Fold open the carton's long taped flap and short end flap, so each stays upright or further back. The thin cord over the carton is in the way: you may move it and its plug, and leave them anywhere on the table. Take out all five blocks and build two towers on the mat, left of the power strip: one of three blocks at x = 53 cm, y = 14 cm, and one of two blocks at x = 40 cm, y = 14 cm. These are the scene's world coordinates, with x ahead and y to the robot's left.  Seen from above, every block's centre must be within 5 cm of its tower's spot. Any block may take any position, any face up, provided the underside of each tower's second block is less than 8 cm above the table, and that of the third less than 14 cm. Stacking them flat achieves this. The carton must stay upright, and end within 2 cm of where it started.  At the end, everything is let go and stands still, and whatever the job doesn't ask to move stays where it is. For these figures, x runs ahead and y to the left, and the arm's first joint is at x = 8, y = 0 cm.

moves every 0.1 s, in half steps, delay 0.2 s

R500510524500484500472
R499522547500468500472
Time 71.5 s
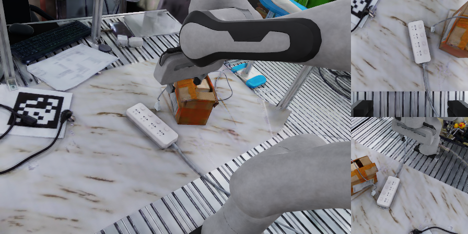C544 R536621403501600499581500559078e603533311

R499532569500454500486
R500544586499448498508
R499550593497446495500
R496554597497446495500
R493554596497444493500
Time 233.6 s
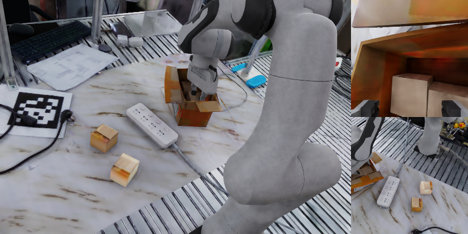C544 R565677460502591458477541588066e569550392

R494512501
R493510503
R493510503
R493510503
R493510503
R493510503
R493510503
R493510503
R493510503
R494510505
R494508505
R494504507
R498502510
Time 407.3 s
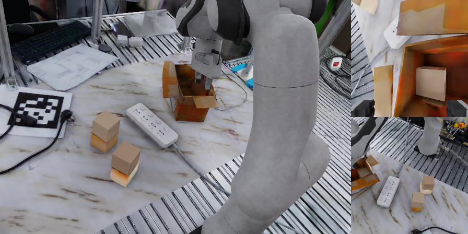C544 R565663462508588454482547587061e557549386

R498522501499500498460
R497530503499500498482
R495540504
R498560505
R498576505
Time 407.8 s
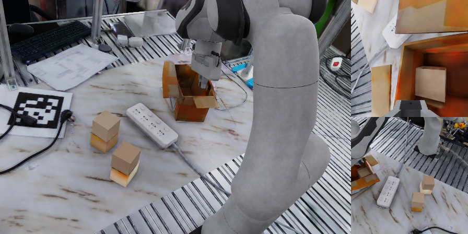C544 R565664461509589455482546587000e556550386

R499574507
R502574508
R503568512
R501562513
R500554515
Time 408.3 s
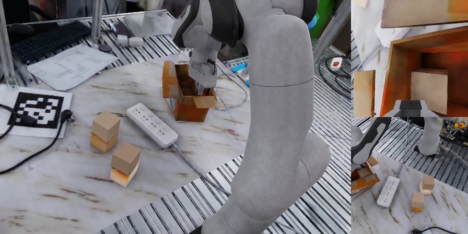C544 R565673460510589455483546587000e554553389

R499548518
R499540518
R500538520
R499538522
R499536522
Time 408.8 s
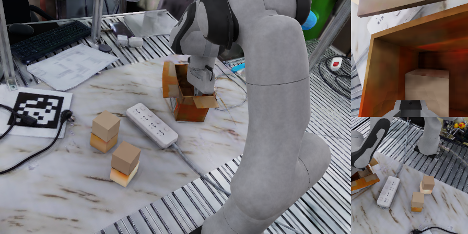C544 R565678460510589455484546587000e553555391

R498536521
R498534521
R498534521
R499534522
R499532522
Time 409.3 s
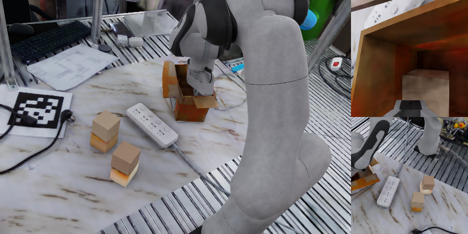C544 R565680460510589455484546587000e553556391

R499530522
R499528522
R497526521
R498524521
R499518516
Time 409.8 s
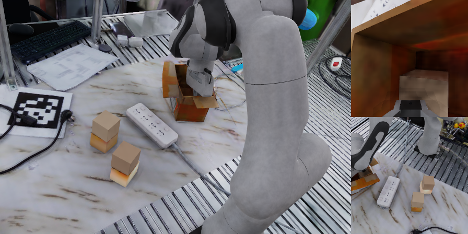C544 R565682460509589455484546587000e553557393

R498508510
R500508504
R500506500
R499508498
R499508498
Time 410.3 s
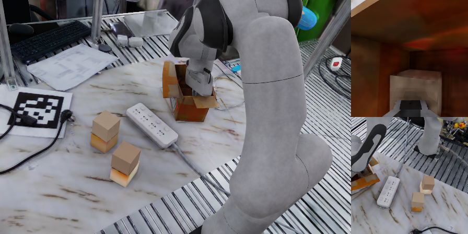C544 R565683463509589455483546587000e553560395

R499508498
R499506498
R501506497
R499506498
R499506498
R499506498
R501508502
R500508504
R499508507
R498508510
R497508512
R497508512
R497508512
R498508510
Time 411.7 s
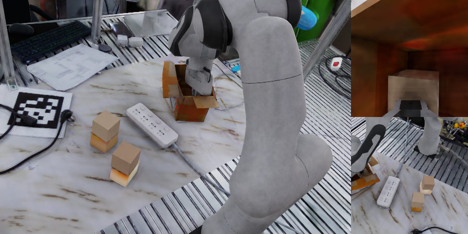C544 R565683464509589455483546587000e553561395

R498508505
R498508501
R499508498
R500508496
R500508496
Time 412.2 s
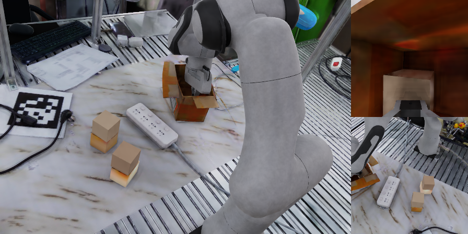C544 R564683466509589455482546587000e553562396

R500508496
R500508496
R501508493
R501508493
R501508493
R501508493
R501508493
R501508493
R501506493497500499540
R501504493497500499540
R501504493499500498540
R502508486497500499534
R503508483497500499518
R503508483497500499510
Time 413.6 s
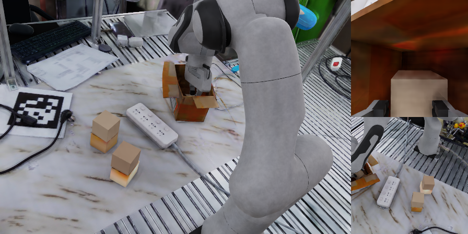C544 R564682468509589456482545587053e553562396

R503508483
R503508483
R503508483
R503508483
R503508483
R503508483
R503508483
R503508483
R503508483
R503508483
R503508483
R504508480495500498500
R504508476492500497500
R505508473489500496500
R506508471488500497500
R507508468485500496500
R507508468484500494500
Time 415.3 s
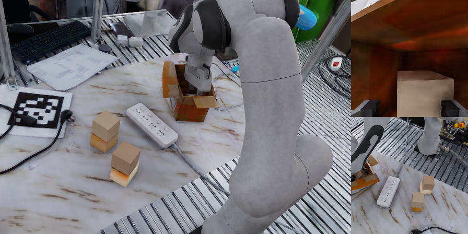C544 R564682467509589455482546587063e553562396

R509510467484498494500
R510510469484498494500
R509512472486498493500
R510512473489498494500
R509512476490496493500
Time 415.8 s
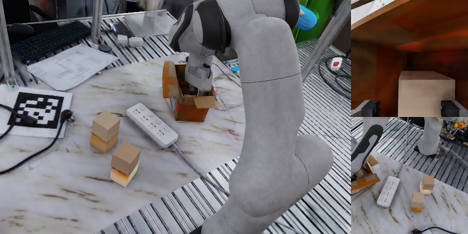C544 R564682466508587451483550585063e553562397

R509512476490496493500
R509512476490496493500
R509512476490496493500
R509512476490496493500
R509512476490496493500
R509512476490496493500
R509512476490496493500
R509512476490496493500
R509512476490496493500
R509512476490496493500
R510512473490496493500
R510512469490498493500
R509510467489498494500
R510510465488498492500
R511510466488498492500
R509510467490496492500
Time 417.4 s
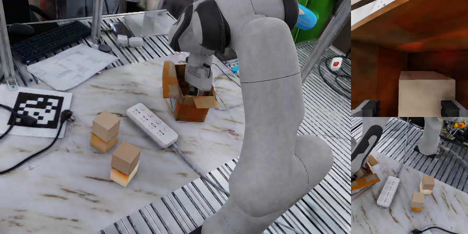C544 R564681465508586450483551584063e553563397

R510512469490496493500
R511512471490496493500
R511510471490496493500
R511510471490496493500
R511510471490496493500
R511510471490496493500
R511512471490496493500
R511512471490496493500
R511510471492496493500
R511510471492496493500
R511510471492496493500
R511510471490496492500
R511510471488496492500
R511510471488496492500
R511510471488496492500
R511510475490496492500
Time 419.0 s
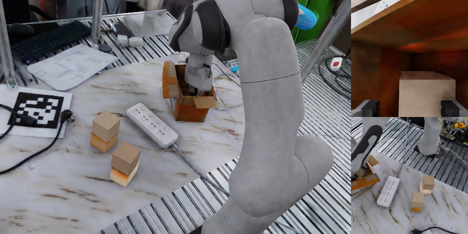C544 R564681464508585448483553583063e553563397

R511510475490496492500
R511510477491496491500
R511510477492496493500
R511510477492496493500
R511510477492496493500
R511510477492496493500
R511510477492496493500
R511510477492496493500
R511510477492496493500
R511510477492496493500
R510506480492496493500
R510502482492496493500
R509498487492496493500
R508494490492496493500
R507490492492496493500
R506486495492496493500
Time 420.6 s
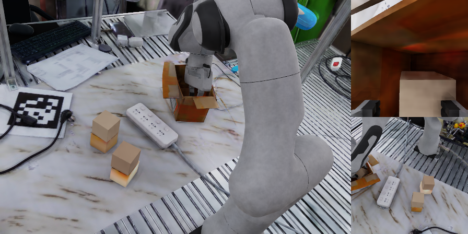C544 R564681464508584447483554583063e553563397

R506482499495496494500
R505478502497496493500
R504476509509496496500
R504472514521496497500
R504470514523498498500
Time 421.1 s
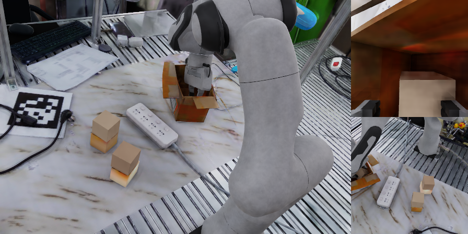C544 R564681464508584446483555582063e553564398

R503468503517498499500
R502464490510498498500
R500462485506498499500
R500462485506498499500
R500462485506498499500
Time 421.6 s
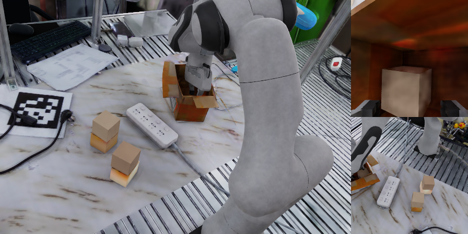C544 R564683468509587452482549586063e553563397

R500462485
R500466485
R501474488
R502484495
R504496500
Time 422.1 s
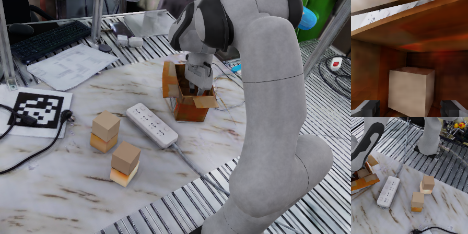C544 R564679467509589454481547586063e554560395

R504504505
R503508505
R501508506
R501508506
R501508506
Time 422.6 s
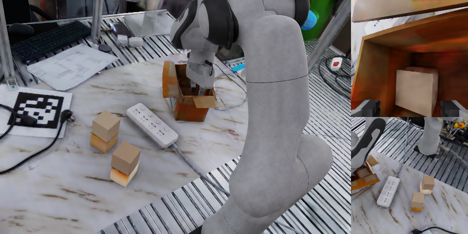C544 R564677465509589455482546587063e555557394

R501508506
R501508506
R501506506
R502504508
R500502509
R499500507
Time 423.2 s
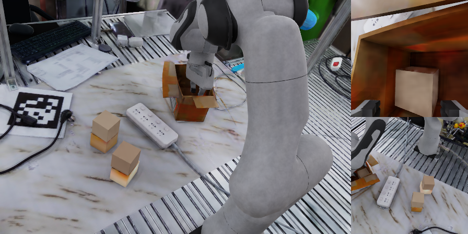C544 R564678465509589455482546587063e555558394

R498498505
hold
hold
hold
R500498496
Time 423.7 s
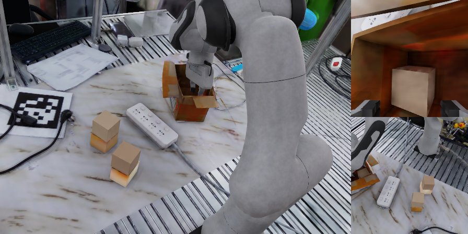C544 R564678467510589455482546587063e554559394

R500498496
R500498496
hold
hold
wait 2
R500504487500502500460
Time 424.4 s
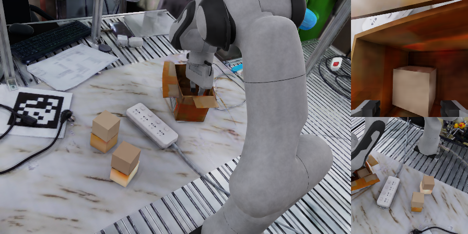C544 R564678466510589455482546587063e554559394

R500508476500504500460
R498510468498504501460
R498516472500504500474
R494518478501502502495
R493516485
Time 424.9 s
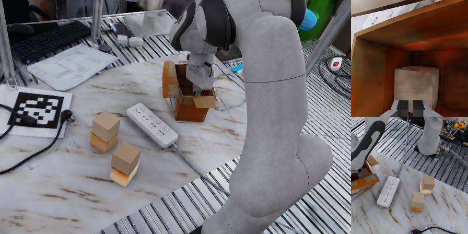C544 R565679464510588453483548586000e554559394

R492520493
R491524495
R491524495
R492524497
R492524497
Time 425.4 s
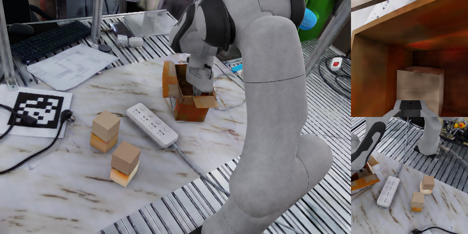C544 R565680463510587452483549586000e554559394

R493522499505502502500
R493522499506502504500
R491520500506502504500
R491516500504502505500
R490514498504504505500
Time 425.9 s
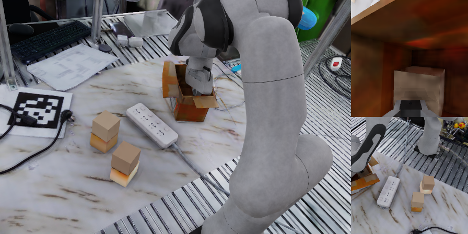C544 R565682463511587453483549586000e553560395

R491512500504504505500
R491512500504504505500
R493512499504502505500
R497508497
R498506496
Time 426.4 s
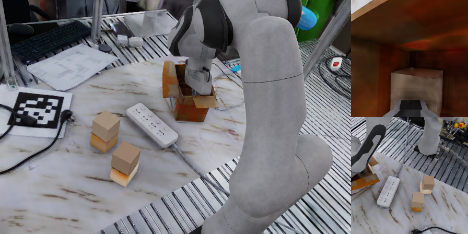C544 R564683463510588454483548586000e553560395

R498506496
R498506496
R498506496
R498506496
R498506496
R498506496
R498506496
R498506496
R498506496
R497506499
R497506503
R496506506
R496506511
R495506513
R494506516
R495506518
R494508520
R494508520
R495508518
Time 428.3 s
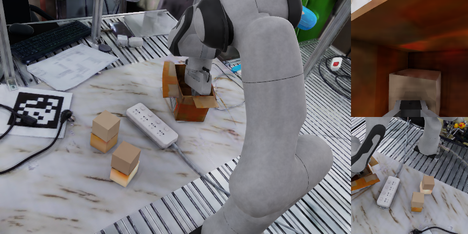C544 R564683464509588454483547587000e554560395

R496508515
R496508515
R496508515
R496508515
R497508512
R497508508
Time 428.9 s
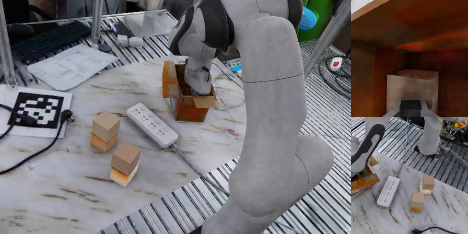C544 R564683465509589455483546587000e554561396

R499508503
R501506497
R500506496
R502506495
R502506495
